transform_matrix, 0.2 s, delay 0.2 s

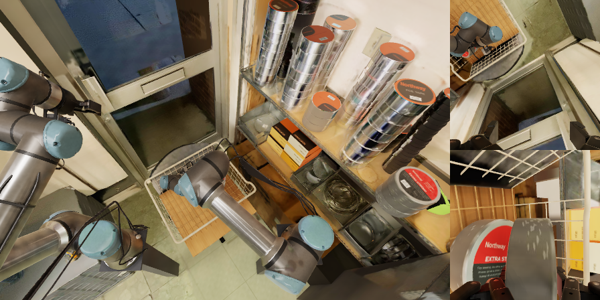R 466 37 -416, 33 -77 -55, 22 -50 84, 57. L 378 418 305, 46 1 -89, 1 100 2, 88. Camera -162 -43 889, 54 -2 -84, -3 -100 0
right matrix: 0.916 0.224 0.332 0.466 0.401 -0.502 -0.766 0.037 -0.005 0.835 -0.550 -0.416; gripper: 0.057
left matrix: -0.890 0.005 0.455 0.378 0.012 1.000 0.012 0.418 -0.455 0.016 -0.890 0.305; gripper: 0.088

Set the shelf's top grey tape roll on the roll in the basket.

right matrix: 0.916 0.225 0.333 0.456 0.402 -0.499 -0.768 0.052 -0.007 0.837 -0.548 -0.443; gripper: 0.088
